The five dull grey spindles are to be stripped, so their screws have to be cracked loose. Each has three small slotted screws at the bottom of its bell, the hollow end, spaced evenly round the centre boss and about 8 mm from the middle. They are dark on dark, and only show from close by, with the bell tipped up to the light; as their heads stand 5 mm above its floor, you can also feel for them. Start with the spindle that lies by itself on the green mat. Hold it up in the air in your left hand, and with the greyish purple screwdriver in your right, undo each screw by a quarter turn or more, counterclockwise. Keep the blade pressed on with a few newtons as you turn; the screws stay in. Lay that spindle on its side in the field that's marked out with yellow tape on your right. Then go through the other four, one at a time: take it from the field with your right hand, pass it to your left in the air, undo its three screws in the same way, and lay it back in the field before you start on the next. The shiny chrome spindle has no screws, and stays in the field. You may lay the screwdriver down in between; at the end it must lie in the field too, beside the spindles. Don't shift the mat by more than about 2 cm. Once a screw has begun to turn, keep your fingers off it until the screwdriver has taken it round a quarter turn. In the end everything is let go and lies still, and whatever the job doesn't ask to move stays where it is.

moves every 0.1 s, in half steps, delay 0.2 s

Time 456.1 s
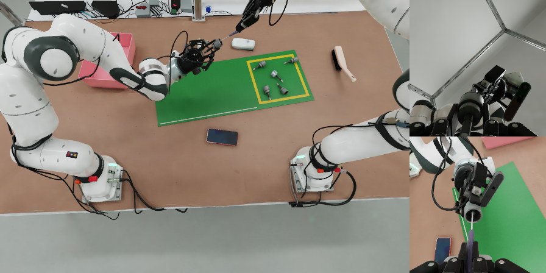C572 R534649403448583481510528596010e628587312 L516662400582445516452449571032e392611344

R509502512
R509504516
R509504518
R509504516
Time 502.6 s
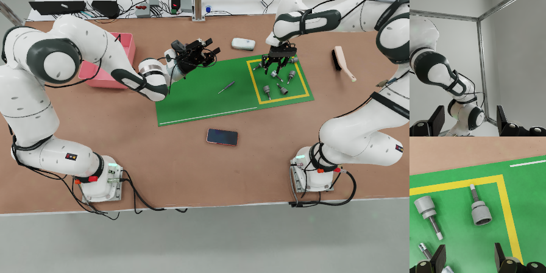C572 R595736416503591460400500494060e646609356 L516663400582446517447416489064e394610342

R487504477494490500500
R489502478494490500500e514512511
R487500479496490498500e514514511
R487500481496492500500
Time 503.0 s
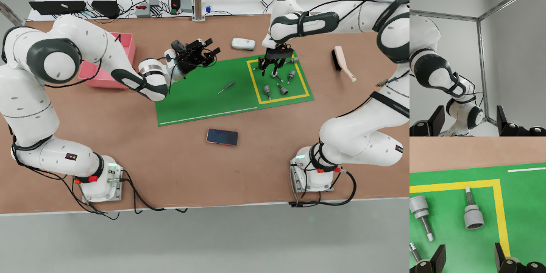C572 R592737414505591460401500488060e647611357 L516663400582446517447416489064e394610342

R491502484494496500500
R499502486494498500500
R503502486494498498500
R502500488
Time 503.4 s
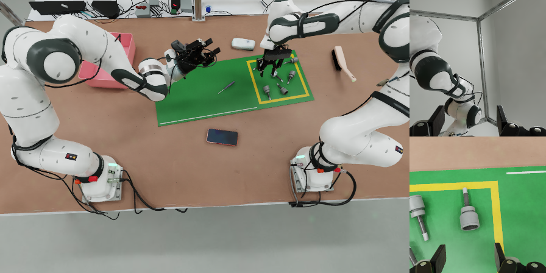C572 R590737413506592460401500484060e648612358 L516663400582446517447416489064e394610342

R501498488
R500498490
R498500494
hold
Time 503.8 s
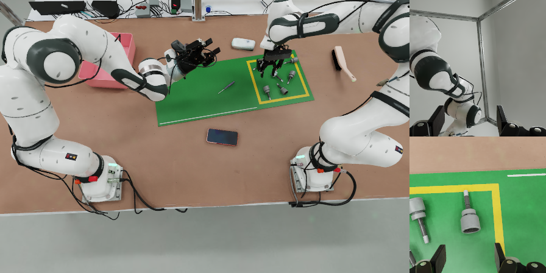C572 R590737412507591459401500484060e648612358 L516663400582446517447416489064e394610342

hold
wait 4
R505522484500492500500
R507542470500486500500
R507542468500486500500
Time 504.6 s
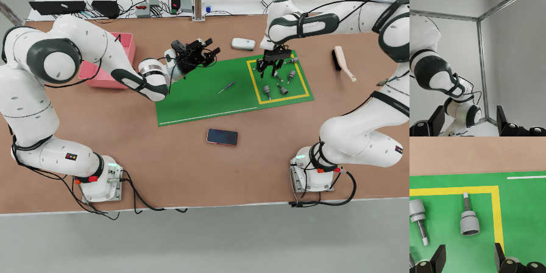C572 R590737412507590458401500483060e648613359 L516663400582446517447416489064e394610342

R507550464500486502500
R509550468502488502500e524516507
R509542474504490502500e528514507
R507540476502494504500
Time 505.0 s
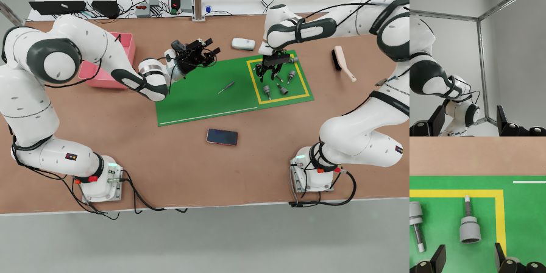C572 R591742408511590457402501478060e649615360 L516663400582446517447416489064e394610342

R503534476502498506500
R505532478
R505522482
R505520482e526508499
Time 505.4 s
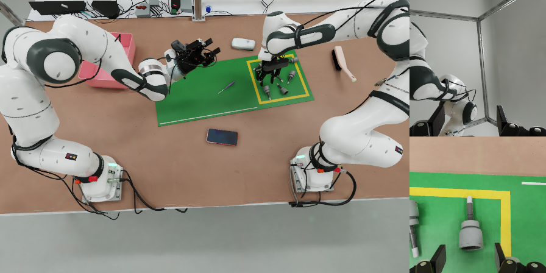C572 R592747406512590458403501474060e651617362 L516663400582446517447416489064e394610342

R505518482e528508499
R505520480
R503522478
R503522478
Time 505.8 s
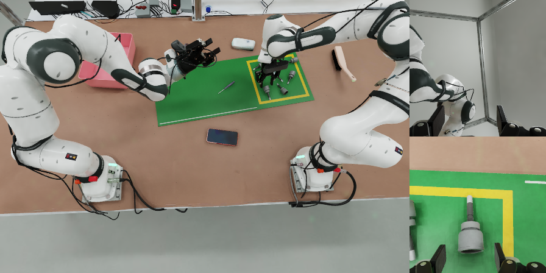C572 R592750405513590459403502474060e653619363 L516663400582446517447416489064e394610342

R503518482
R503512484e518500497
R503508486
R503504486
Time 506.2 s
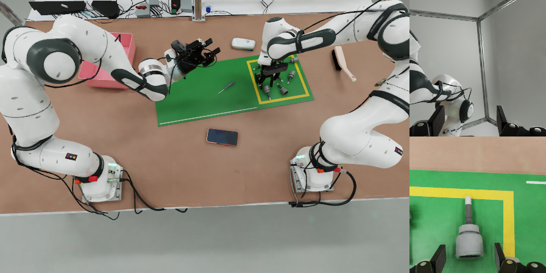C572 R592752404512590458403501474060e654621364 L516663400582446517447416489064e394610342

R503504486
R503502486
R502502488
R502502490
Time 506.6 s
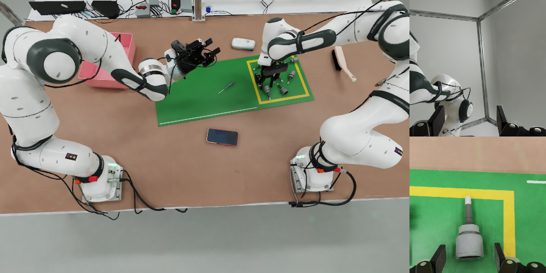C572 R592753403512590458403501474060e655622364 L516663400582446517447416489064e394610342

R502500496
hold
R502496502
R502496502
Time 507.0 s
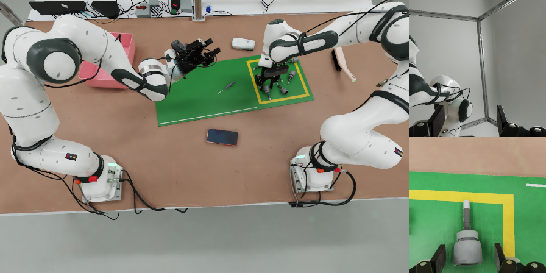C572 R592753402510590458403499475060e657621364 L516663400582446517447416489064e394610342

R504496502
R504496502
R504496502
R504496502
R504498502
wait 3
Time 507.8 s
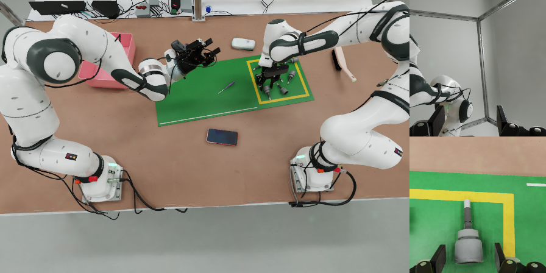C572 R592753402510591459403500475060e657621363 L516663400582446517447416489064e394610342

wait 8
R498500500500500500460
R498500500500500500460
R500498500500500500460
R500498502500500500460
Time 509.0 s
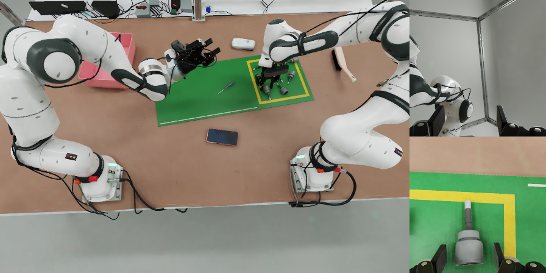C572 R593753402511591459403500474050e656621363 L516663400582446517447416489064e394610342

R500498502500502500467
R500498500500502500467
R498498500500500500467
hold
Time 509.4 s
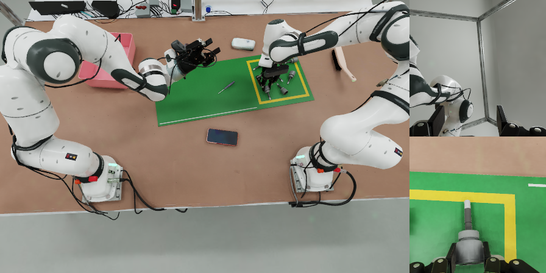C572 R593753402511591459403500474034e656620363 L516663400582446517447416489064e394610342

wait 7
R498454500
R498406500
R500362500
R508338500
R516332501
R520336501e513434424
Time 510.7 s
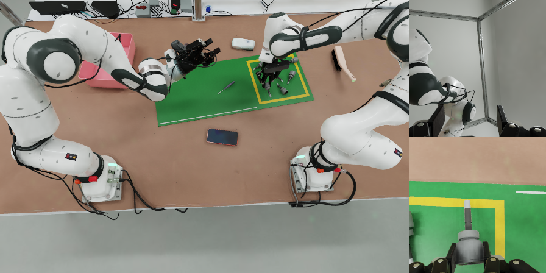C572 R590742402511591459403500476034e656615359 L516663400582446517447416489064e394610342

R518388501e516460449
R514436503
R510476504496500508490
R508494504494500508490
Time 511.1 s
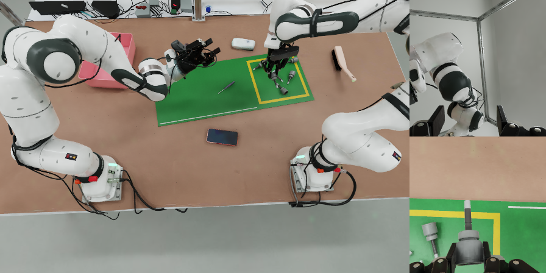C572 R591720402514591461403504475033e655605349 L516663400582446517447416489064e394610342

R506496504494500508490
R504496506496500508490
R498498506498500506490
R494498504
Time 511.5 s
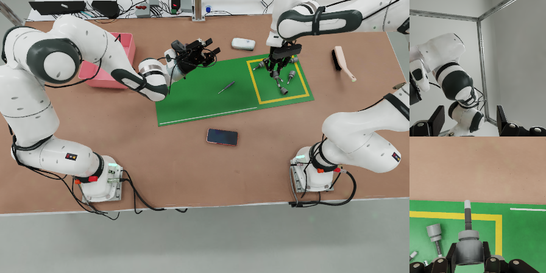C572 R593718402513591460403503475033e656604348 L516663400582446517447416489064e394610342

R490496504
R492496502
R496496502
hold
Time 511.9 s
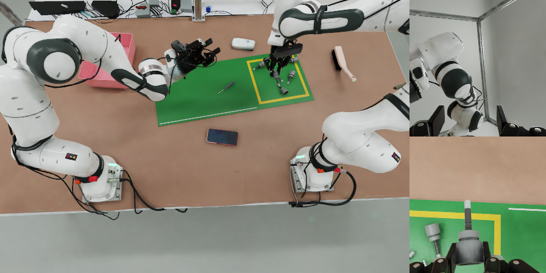C572 R593718402511591459403500475033e657605348 L516663400582446517447416489064e394610342

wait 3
R502502500e496500500
R498504500500506494490e488498501
R494506500501514488490e474496503
R486508501503524480490e454492506
R478508505505534472490e432486505
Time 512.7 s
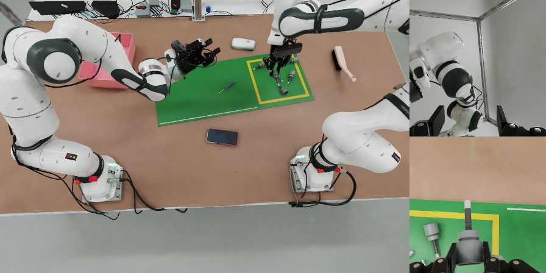C572 R592718402511590459403501477033e657606349 L516663400582446517447416489064e394610342

R472502509507542466490e412480498
R467488515514548461490e396472488
R465472523520554457490e387462471
R461452528528558455490e384456457
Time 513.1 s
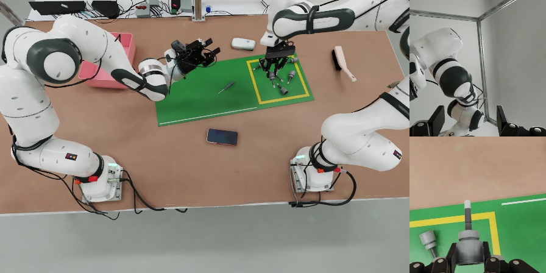C572 R588721402513589456401510493033e651606351 L516663400582446517447416489064e394610342

R453432534534562455490e384454443
R444414536540566460490e391452431
R432396537543570466490e401454422
R424380535545572474490e414456414
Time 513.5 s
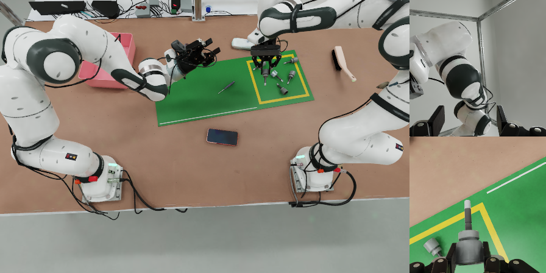C572 R580717405519590461408530524033e637603349 L516663400582446517447416489064e394610342

R417364531547572482490e430458409
R411352522546572490490e446460408
R407344514544572498490e462464410
R408340504540568506490e478468415
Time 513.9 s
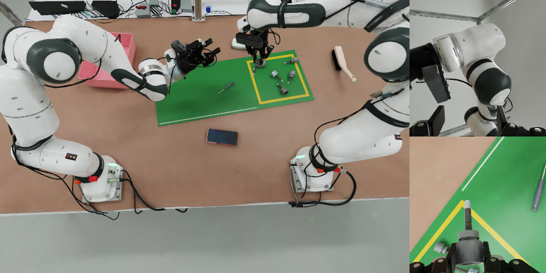C572 R567701410519595474428532561033e624597338 L516663400582446517447416489064e394610342

R414340496534564511490e489470421
R420346491529560517490e499474430
R430356487523554519490e507478438
R443372486519548521490e512482448
